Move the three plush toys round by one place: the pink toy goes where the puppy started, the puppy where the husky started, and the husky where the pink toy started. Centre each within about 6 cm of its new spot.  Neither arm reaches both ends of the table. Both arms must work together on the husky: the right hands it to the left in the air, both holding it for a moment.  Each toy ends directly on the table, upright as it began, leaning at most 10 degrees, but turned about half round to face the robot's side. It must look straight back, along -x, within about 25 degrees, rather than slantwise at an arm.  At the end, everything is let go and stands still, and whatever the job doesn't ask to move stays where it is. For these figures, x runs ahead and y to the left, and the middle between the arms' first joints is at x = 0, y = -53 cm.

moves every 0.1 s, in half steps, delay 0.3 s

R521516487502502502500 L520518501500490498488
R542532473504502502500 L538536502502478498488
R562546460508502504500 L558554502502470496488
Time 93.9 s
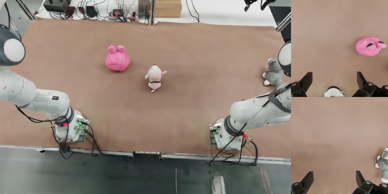C566 R649645445504600497600496506083e637597330 L387641450498600494600502503083e374595337

R569550446510502505500 L570562500502466496500
R568548436510500505500 L574562497504466494500
R562546430512500507500 L572560498504464494500
R541532443510500505500 L556544497504472494500
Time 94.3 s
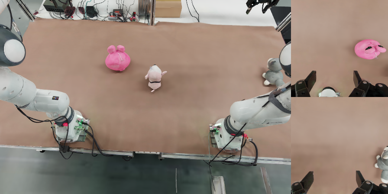C566 R655650444503600498600497503083e637596328 L391645450498600494599503513072e374595337

R539534446510500507500 L554542495504472494500
R539538450512498507500 L556542495504470492500
R549544447512498507500 L564548494504466492500
R537534456512498507500 L554540493504474494500
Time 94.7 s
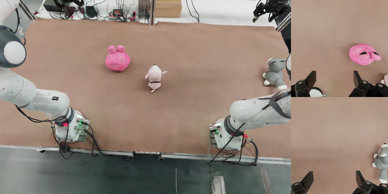C566 R666657437503600501600497501083e638595319 L400655451499600495596502529072e375595337

R537534454513500509500 L556542493504474494500
R539534454513500509500 L560544494504470494500
R547540449513500509500 L566550496506466494500
R535532456512500507500 L556540495504472494500
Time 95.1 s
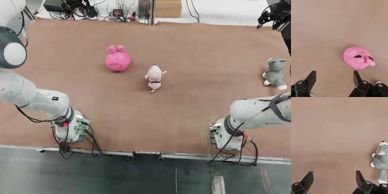C566 R675664431501600504600499500083e639594313 L407662451501600497591500542072e376595336

R537532456512500507500 L556542495504472494500
R539534455514500507500 L558544498504470494500
R545538453514500507500 L564550500504466494500
R536530460512498507500 L556542499502474494500
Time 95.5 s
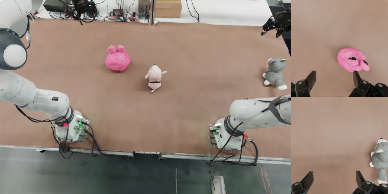C566 R683671425499600507600501498083e639594309 L415669451502600499584498555072e377595336

R535530458512498507500 L558546498502474494500
R538532460514500507500 L560546500504470494500
R545536455514500505500 L566552502504466494500
R534528462514500505500 L556542499504474494500
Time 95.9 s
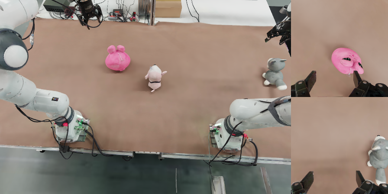C566 R692677419498599510600503497083e640594305 L422676451503600501575497566072e378595337

R536528462514500505500 L556544499504474496500
R538530462514500507500 L556546501504470496500
R547534457514500507500 L560550502504466496500
R536526466514500505500 L548540501504474498500
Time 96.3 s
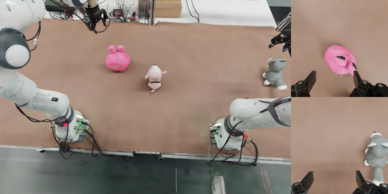C566 R700684414497599513600504496083e640594303 L430683451505600503565494576072e380596339

R540528465514500505500 L548544503504474500500
R542532467514500505500 L550546505506470502500
R550538463514500505500 L555552507506468502500
R540530469512500503500 L543542507506474504500
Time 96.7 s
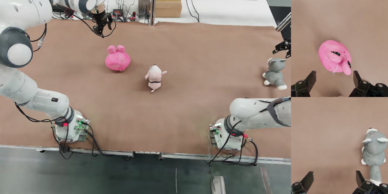C566 R708690407495598517600506494083e642595302 L438690450506600505553492585072e381597342

R546536471512500503500 L539550510506474504500
R550540473512502503500 L533556512506472504500
R560548468512502503500 L535564514508468504500
R553540475508502502500 L527552510506476504500
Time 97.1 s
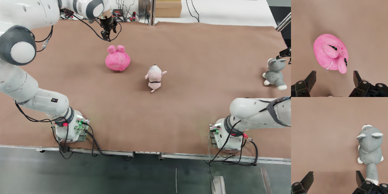C566 R715695401493597522599508494083e643595301 L446697450506600507539491592072e383598346

R555542475508502502500 L519544509506482502500
R557542474510502501500 L509536509504486502500
R564548470510500503500 L501532512506488504500
R555540475508500502500 L499522510506492504500
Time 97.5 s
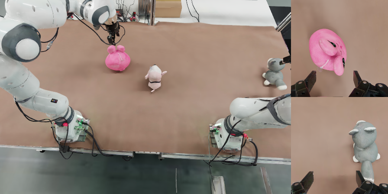C566 R723701396492596526599510492083e645595303 L451706451504599509526490596072e385599351

R560540472508502502500 L500514508506494504500
R565540476508502500500 L500504506504496504500
R574542471510502499500 L500500506
R565534478508500500500 L498498506
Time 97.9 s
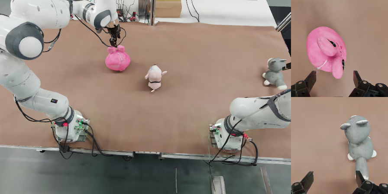C566 R731709389490595530599513491083e648595308 L452711452504599510520490597072e386600354

R569538478506500500500 L498498506
R569542478506502500500 L498498506
R569544478506502500500 L498498506
R563542476 L498498506
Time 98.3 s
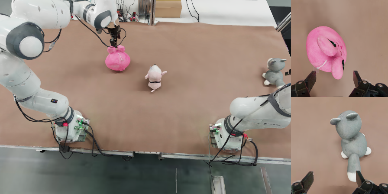C566 R738715385490593534599514491083e651596313 L452712452504599510520490598072e386601354

R547540489504498502500 L500498504
R532536504 L502498504
R521530513506498502500
R515526517
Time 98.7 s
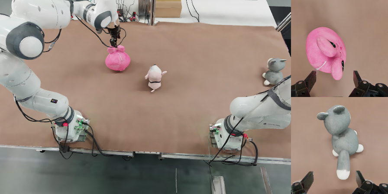C566 R746721380491593537598514489083e655597323 L452712452502599511519489597072e386601354

R511520517 L498498504
R511516515 L498498504
R511514515506498502500 L498498504
R513514515506498502500 L498498504
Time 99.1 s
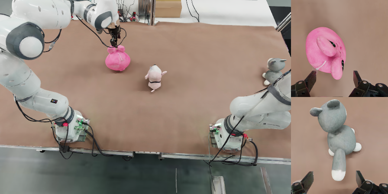C566 R749727380491592538598514489083e658600330 L452712452502599511520489597072e386601354

R513514513506498502500 L498498504
R511510513
R509504511
R509498511
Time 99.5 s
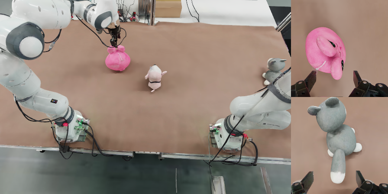C566 R749730381490592538598515489083e659601333 L452712452502599511519488597072e386601354

R509496513506498500500
R507494514506498500500
R507494512506498500500
R507496512506498500500
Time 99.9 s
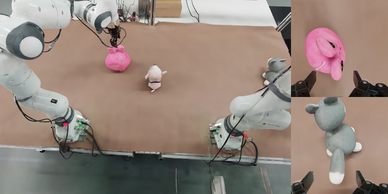C566 R749731381490592538598515489083e660602334 L452711453502599512519488597072e386601354

R507494512506498500500
R507494512506498500500
R507496512
R507496512
R507496512
R507496510
R507496510
R506496508
R506496508
R504496508
R504498506
R502500504
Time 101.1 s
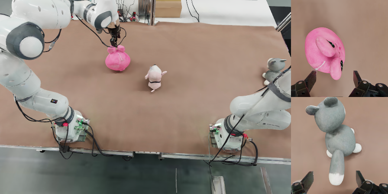C566 R750731382491592539598515489083e660602334 L452711453502599512519488597072e386601354

R502500504
R502500504
R502500504
R502500504
R502500504
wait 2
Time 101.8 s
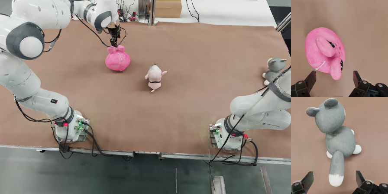C566 R750731382490591540598515489083e660602334 L452711453502599512519488597072e386601354

hold
hold
hold
hold
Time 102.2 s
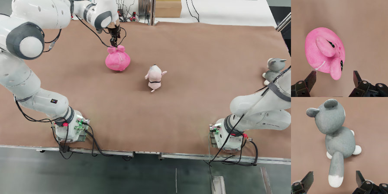C566 R750731383490591540598515490083e661602335 L452711453502599512519488597072e386601354

R498526508 L504526500500498500500
R495556518 L508552500500496500500
R495582524498502500500 L514576501500492498500
R499574516 L514566501502490498500
R503580518494502498500 L510572503502492498500
R505580524494502496500 L506570506504492498500
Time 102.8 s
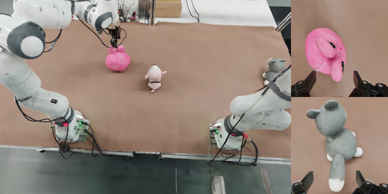C566 R749733385489590543598516490083e662603337 L452714452501599511520489597072e387601355

R509556517496502496500 L502550504504494498500
R509544511496502496500 L502538502504494498500
R510528507496502494500 L500526500504494498500
R512514501498502494460 L500514500506494498460
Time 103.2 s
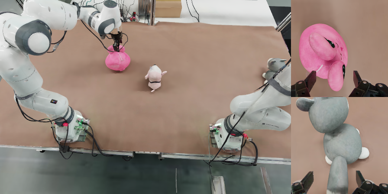C566 R747745389488590542598518490083e665608345 L453725453501600510518490598072e389604361

R510504499498502494460 L502506500506494498460
R510498495498502494460 L502502498506494498460
R510496495500502494460 L500500496504496498460
R508496496500502496460 L500500496504496498460
